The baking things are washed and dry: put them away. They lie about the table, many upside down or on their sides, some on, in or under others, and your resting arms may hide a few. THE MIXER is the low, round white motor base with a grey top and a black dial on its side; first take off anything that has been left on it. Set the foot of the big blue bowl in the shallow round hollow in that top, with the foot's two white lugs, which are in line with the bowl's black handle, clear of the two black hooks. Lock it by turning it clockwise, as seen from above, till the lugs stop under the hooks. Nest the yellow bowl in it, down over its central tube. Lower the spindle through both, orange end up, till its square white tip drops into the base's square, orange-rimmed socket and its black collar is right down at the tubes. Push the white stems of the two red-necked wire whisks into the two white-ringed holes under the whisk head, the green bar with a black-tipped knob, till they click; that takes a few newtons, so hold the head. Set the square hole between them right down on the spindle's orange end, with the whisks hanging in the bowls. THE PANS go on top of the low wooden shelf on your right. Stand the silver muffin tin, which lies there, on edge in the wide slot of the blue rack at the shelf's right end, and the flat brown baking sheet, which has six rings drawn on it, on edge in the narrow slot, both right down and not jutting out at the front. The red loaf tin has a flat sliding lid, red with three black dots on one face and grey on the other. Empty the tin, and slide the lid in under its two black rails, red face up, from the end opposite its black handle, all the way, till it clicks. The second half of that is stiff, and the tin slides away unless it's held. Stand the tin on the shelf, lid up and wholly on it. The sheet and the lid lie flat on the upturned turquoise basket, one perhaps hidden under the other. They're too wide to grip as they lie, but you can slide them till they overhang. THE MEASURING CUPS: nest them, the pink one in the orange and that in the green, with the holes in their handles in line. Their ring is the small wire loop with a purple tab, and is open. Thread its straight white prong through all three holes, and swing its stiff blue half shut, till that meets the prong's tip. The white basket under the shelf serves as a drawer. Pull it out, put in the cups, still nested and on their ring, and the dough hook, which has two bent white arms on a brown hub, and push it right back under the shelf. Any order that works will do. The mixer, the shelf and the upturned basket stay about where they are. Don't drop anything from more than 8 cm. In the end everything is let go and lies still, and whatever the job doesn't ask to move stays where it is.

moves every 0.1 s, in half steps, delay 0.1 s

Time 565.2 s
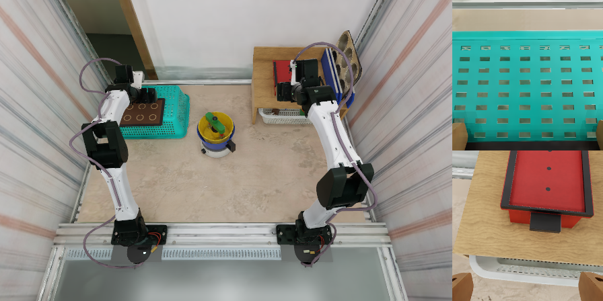C561 R557670407501568573600494504067 L404711436498580560600501502082

R473486517532480476500 L495418516509498499500
R473474520538478477495 L494400509518492491500
R473462520542478476495 L494390502527484483500
R473460520543478478495 L493396488531476475492
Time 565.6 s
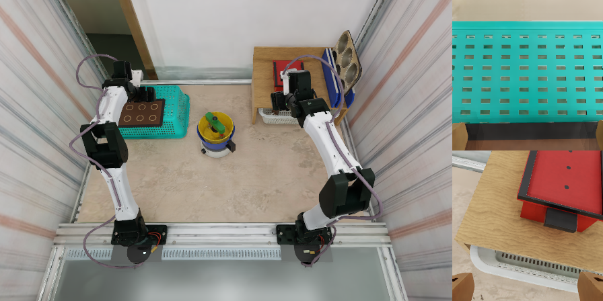C561 R552675405499562579597482516063 L405708432499584555600498504082

R473460520543478478500 L492384479540470470492
R470462520542476479500 L491376482548466467482
R470462520542476479500 L492374496555464467487
R467460516542476479495 L492374506560464466482
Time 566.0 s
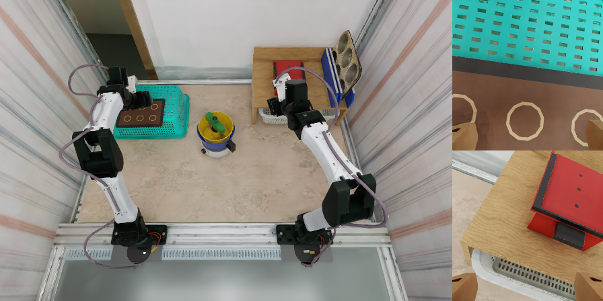C561 R549676405495553585593472523061 L405705421501584555597487518065

R465458516543476481495 L491376509560464466488
R462458513543474481495 L490378507558464465493
R462458513543474481500 L490376507561464465500
R461458511543474481500 L490380507561466465500
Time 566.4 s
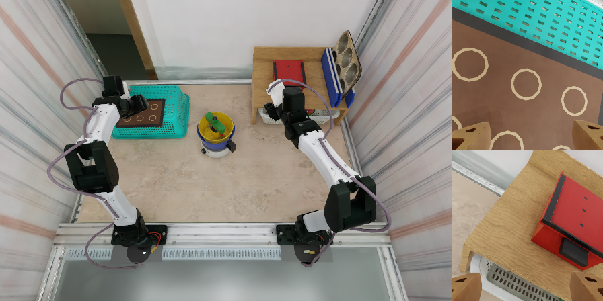C561 R545677404491544589587459529055 L406701413503578562589470534051

R457456509543472481500 L491382504561468465500
R456456507543472481500 L489386505562468462500
R456456505544472483500 L489390505562468462500
R456456505543470484493 L489396505562470462500
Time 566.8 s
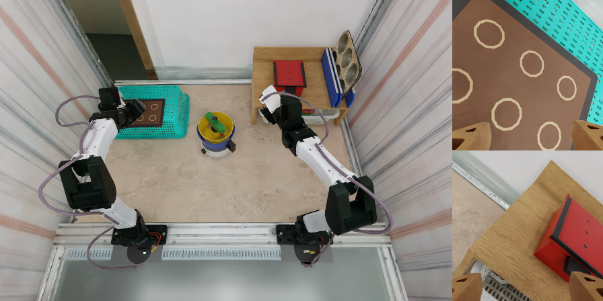C561 R540678404485534593578447533054 L406699405503572570576453545051

R457456502543470484493 L489398505563472464500
R456454500543470484494 L489402505564474463500
R454456499543470481500 L490402503564474463500
R452460498541470482500 L489404505566476464490
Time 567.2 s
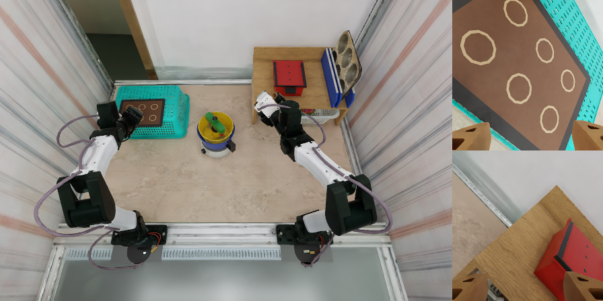C561 R535678403475524594567435535046 L406701396504563577554434552051

R454462499541470482500 L489404505567476463490
R454470499540470480500 L488404504567476463483
R454478499539470482500 L490404503567476463488
R452486498537470480494 L489408505568478465494
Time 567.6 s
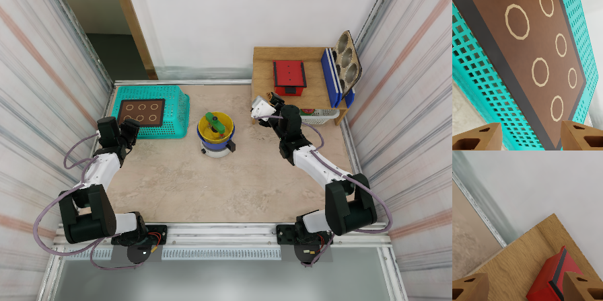C561 R531675402466514593558425532046 L406705390503556583536422551033

R450492499535470480494 L489412508571478465500
R450492497535470480494 L487416517568482470500
R452490495536470478500 L486410525565486477500
R454492494535470480500 L486404538564490486500
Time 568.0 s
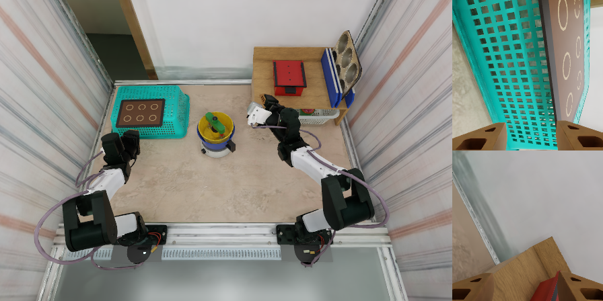C561 R526676401456507590547417529038 L406711385502547588514412546030

R454494494535472480500 L485412543560492491500
R458494494531474482500 L486430542554494493500
R461496494528476484500 L488434541552496494500
R472496496522482489500 L490418540549496499500
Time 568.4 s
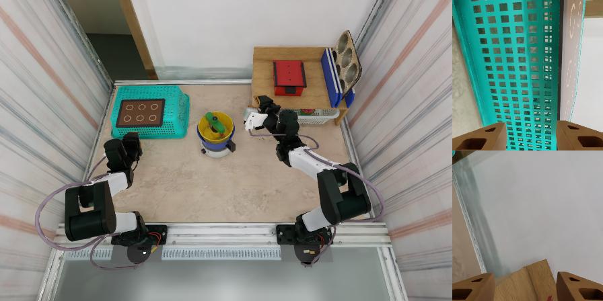C561 R521675401447501585536410524038 L406715386501539592504408539030

R476498498518484491500 L490412540550498501500
R479500498515488494500 L490410540551498502500
R482504499512488493500 L492424536546498501500
R486506501511490495500 L492426530541498502500
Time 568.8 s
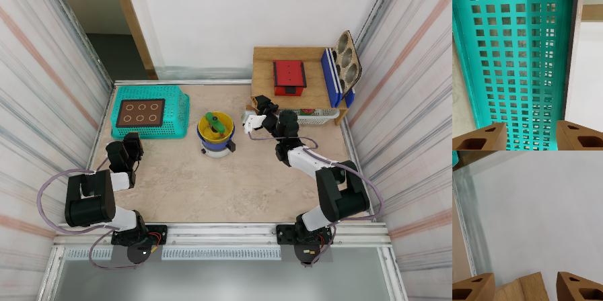C561 R519675400442498582531407520038 L405718388500535594500406535030

R486506501509492496495 L491418531542498504500
R488506504508494497495 L492418533544498505500
R490508503506494498500 L491430531542498504500
R488508504506494498500 L492434530540498503500
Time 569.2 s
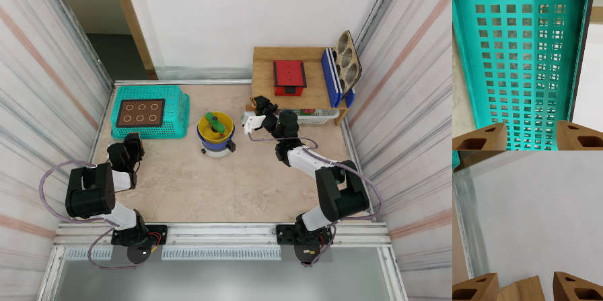C561 R518674400441498581529406519033 L405718389500532595499405532030

R490506503506494498500 L491426529540498503500
R494498499506496501500 L492414530541500505500
R496494498 L491412529539500506500
R499496498 L492418526536500506500
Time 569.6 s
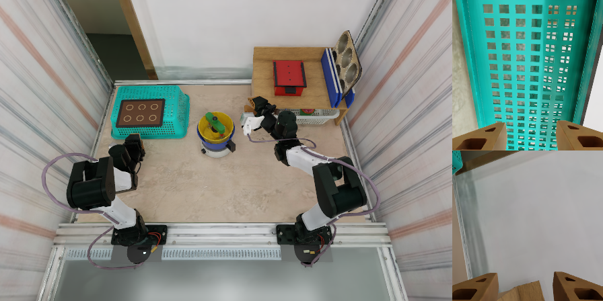C561 R517676400439496579528406517033 L405720389500530595497405530030

L493422525535500507500
R501504502 L493424525535500507500
R501506502 L495426524532500506500
R501506502 L495432521529500506500
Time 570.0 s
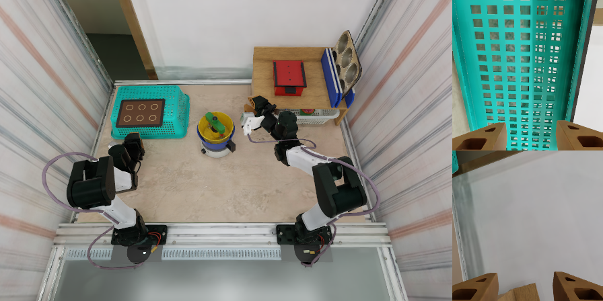C561 R517675400439495579529406516033 L405717390500526597498403526030

R501506502 L496438518526500506500
R501504502 L496446518522500503500
L497458512517500503500
L498474507511500502500
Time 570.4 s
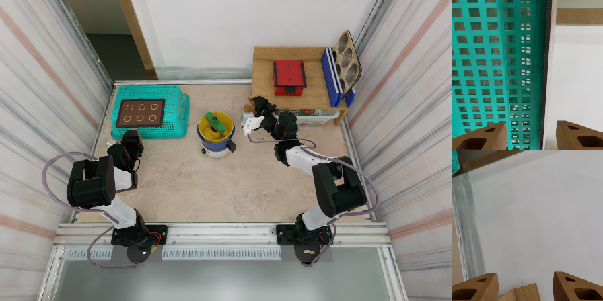C561 R517675400439495579529406516033 L405712392500518598499402518030

L500488503
hold
hold
L500504500
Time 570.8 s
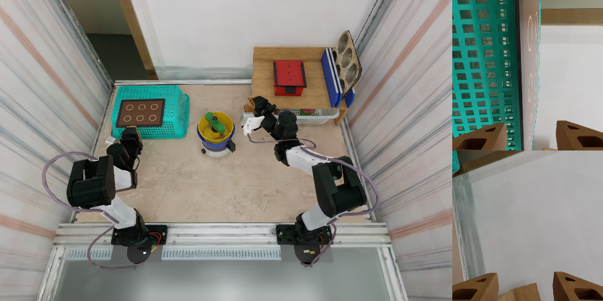C561 R517675400439495579529406516033 L404709393499514599500401514030

L500504500
L500504500
L500504500
L500504500
L500504500
L500504500
L499504498
L500504500
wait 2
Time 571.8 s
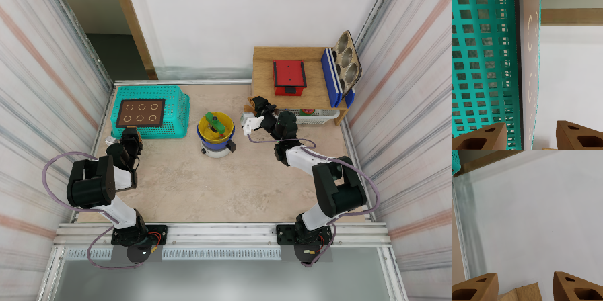C561 R517675400439495579529406517033 L404709393499514599500401514030

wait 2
L501506504
L501510512503498500500
L502510516
L503504518508498501500
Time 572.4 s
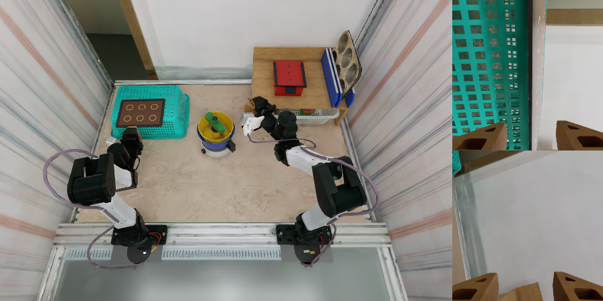C561 R517675400438496579529406517033 L404712393499516599499401516030

L501488519514496502500
L502482523515496504500
L502480523514496502500
L499478523511496502500
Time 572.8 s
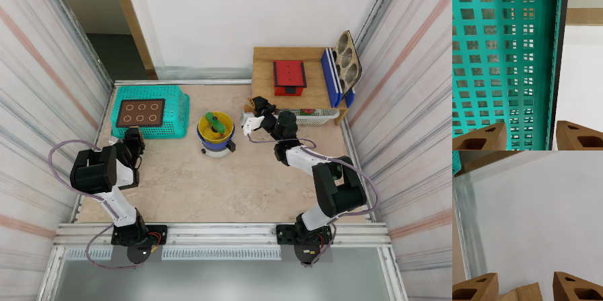C561 R517675400438496579529406517033 L405715397500515599499401515030

L498482521508496501500
L500486520507496502500
L501492514506496501500
L501496514
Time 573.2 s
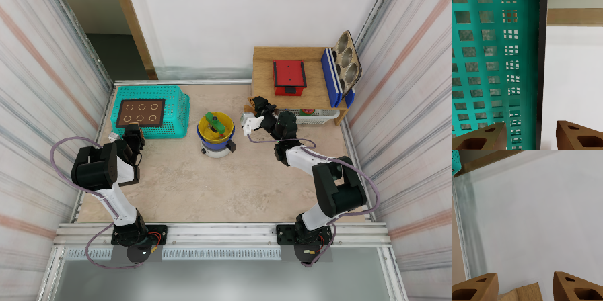C561 R517675400438496579529406517033 L404713400500512599499401512030

L499494516
L499490516504496502500
L499490508504496502500
L500496503
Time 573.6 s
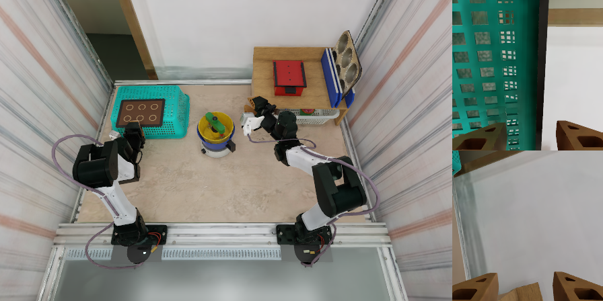C561 R517675400438496579529406517033 L404713402500511599499401511030

hold
hold
L502496499501496502486
L502492499501496502486
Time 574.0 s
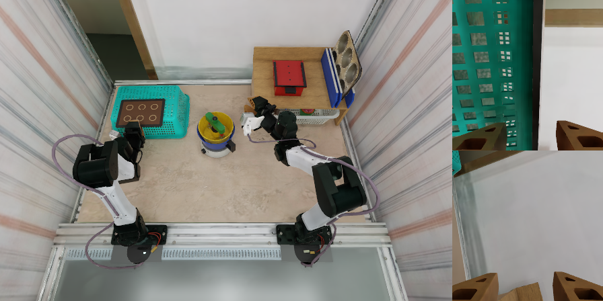C561 R517675400438496579529406517033 L404713403499511599500401511027

L500492500501498502477
L499494498501498502484
L499496498500498500495
L500518493492498499500
